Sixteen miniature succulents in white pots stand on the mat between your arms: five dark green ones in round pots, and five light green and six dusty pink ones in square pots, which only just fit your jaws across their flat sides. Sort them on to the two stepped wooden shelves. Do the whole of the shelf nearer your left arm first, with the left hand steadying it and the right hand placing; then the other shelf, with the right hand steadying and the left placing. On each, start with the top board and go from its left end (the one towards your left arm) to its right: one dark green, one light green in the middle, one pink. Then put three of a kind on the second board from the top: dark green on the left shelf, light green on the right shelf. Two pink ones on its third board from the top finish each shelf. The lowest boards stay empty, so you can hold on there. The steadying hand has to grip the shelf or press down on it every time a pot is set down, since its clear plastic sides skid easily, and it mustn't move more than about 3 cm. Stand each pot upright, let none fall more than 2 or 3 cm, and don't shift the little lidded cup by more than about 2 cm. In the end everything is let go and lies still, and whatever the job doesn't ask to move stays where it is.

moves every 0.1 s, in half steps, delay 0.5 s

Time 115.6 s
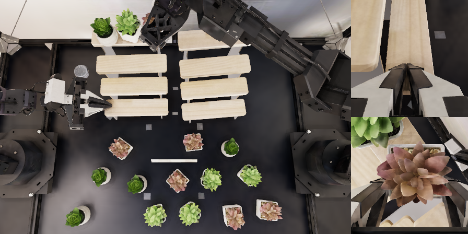C578 R486626338471594520556500583050 L447664299592539502502501400000

L493518491495500507500
R498484500 L493518491497500506500
R496470500502498502500 L493518491495500507500
R498460500 L493518491495500507500
R498456500 L493518491495500507500
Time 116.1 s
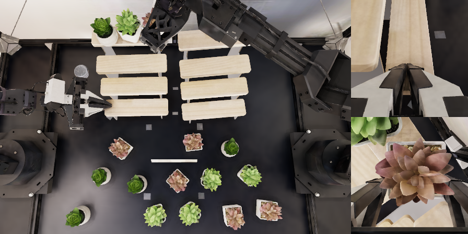C578 R487627338473594519557500582057 L447664299592539502502501400000

R498450498 L493518491495500507500
R498448498 L493518491495500507500
R497446486504498504500 L493518491495500507500
R496446474505496508500 L493518491495500507500
R485452445507490511500 L493518491495500507500
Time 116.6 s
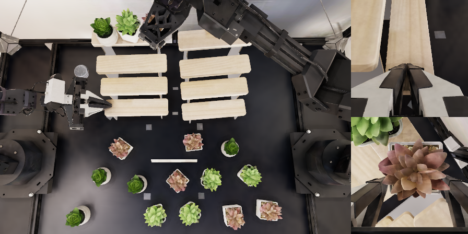C578 R487622338472594520557500582057 L447664299592539502502501400000

R477446424509488515500 L493518491495500507500
R461468395507484513500 L493518491495500507500
R447490376505480512500 L493518491495500507500
R440518369505478508500 L493518491495500507500
R436530369503478506500 L493518491495500507500
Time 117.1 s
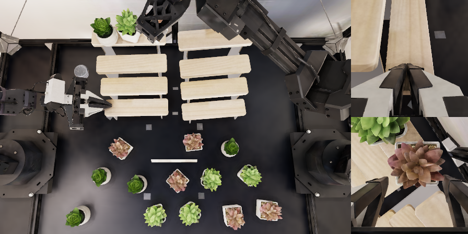C578 R486615335471593520556499583057 L447664299592539502502501400000

R439538375503480506500 L493518491495500507500
R439540379503480506500 L493518491495500507500
R441544379503480508500 L493518491495500507500
R441552377503480508500 L493518491495500507500
R441560377503480510500 L493518491495500507500
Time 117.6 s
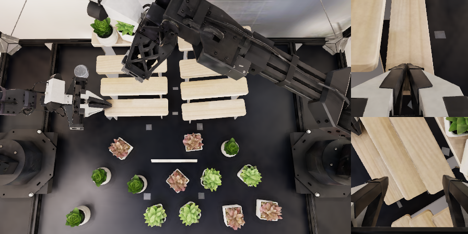C578 R474616311462591519543500590057 L447664299592539502502501400000

R443562375505480512500 L493518491495500507500
R445562374505480514500 L493518491495500507500
R447562372503480516500 L493518491495500507500
R448560370504478518500 L493518491495500507500
R449560374504478518500 L493518491495500507500
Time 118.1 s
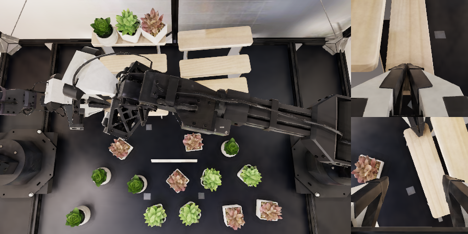C578 R461626284454588514529500596057 L447664299592539502502501400000

R451560374504478520500 L493518491495500507500
R453562372502478520500 L493518491495500507500
R453560372502478522500 L493518491495500507500
R453556374500478522500 L493518491495500507500
R458548385500478522500 L493518491495500507500
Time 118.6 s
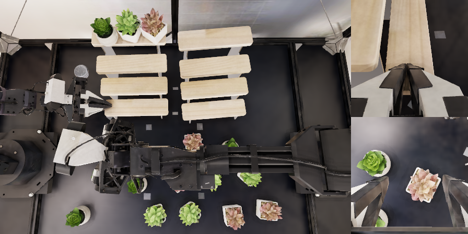C578 R449639257442581508514500599057 L447664299592539502502501400000

R461534397498480522500 L493518491495500507500
R467518427500486518500 L493516491495500507500
R475510446499490516500 L493516491495500507500
R483500471499494510500 L493516491497500506500
R489492487499498506500 L493516491497500506500
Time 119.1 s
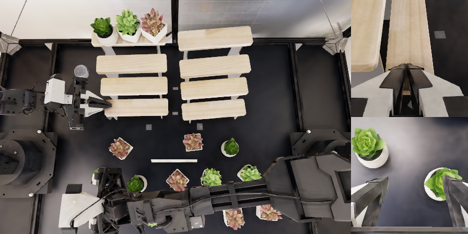C578 R439653230431572499497500600057 L447664299592539502502501400000

R494486497 L493516491495500507500
R494488499 L495516490496500504500
R496490498 L493516491497500506500
R496488498 L493516489495500507500
R496490498 L493516491495500507500
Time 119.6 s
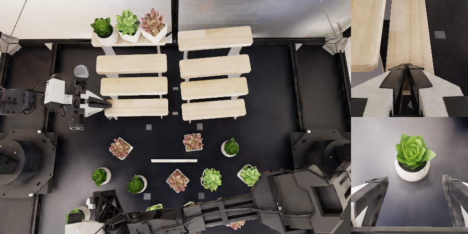C578 R435658219425566493490499600057 L447664299592539502502501400000

R496490498 L493516491495500507500
R498492498 L493516491495500507500
L493518491495500507500
L493518491495500507500
L493518491495500507500
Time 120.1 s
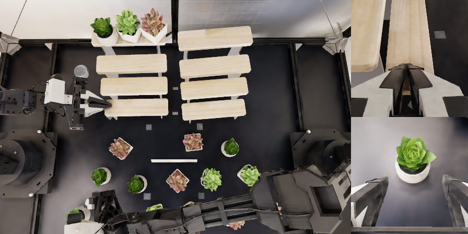C578 R435657219425566493490499600057 L447664299592539502502502400000

L493518491495500507500
R490518497 L493518491497500506500
R477536494 L493518491495500507500
R475548494 L493518489495500507500
R480552496 L493518491495500507500
R488532499 L493516491497500506500
R496520500 L493518491495500507500
R500508502 L493518491495500507500
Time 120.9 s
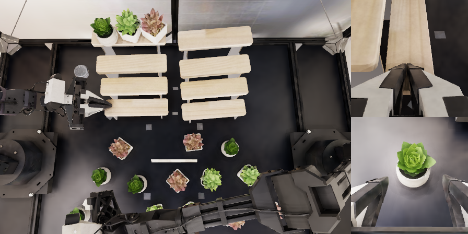C578 R433658218424564493490500600057 L447664299592539502502501400000

R502510502 L493516491495500507500
R502510502 L493516491497500506500
R502510502 L493518491495500507500
R500506502 L493518491495500507500
R500504502 L493518491495500507500
